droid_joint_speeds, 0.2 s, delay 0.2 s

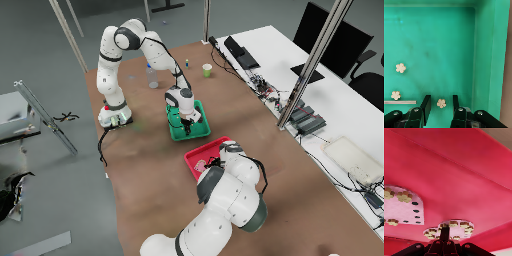R joints 11 39 26 -118 48 139 44, 370 -85 23, -42 57 -70, -80 -60 -1, 0. L joints -13 23 -26 -138 25 156 -49, 365 209 15, -1 0 -100, -18 -98 0, 33. Camera 48 -609 1196, 24 56 -79, 92 -40 0

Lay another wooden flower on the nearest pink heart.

[0.00, 0.00, 0.00, 0.00, 0.00, 0.00, 0.00, 0.99, 0.03, 0.00, -0.02, -0.01, -0.01, 0.02, 0.01, 1.00]
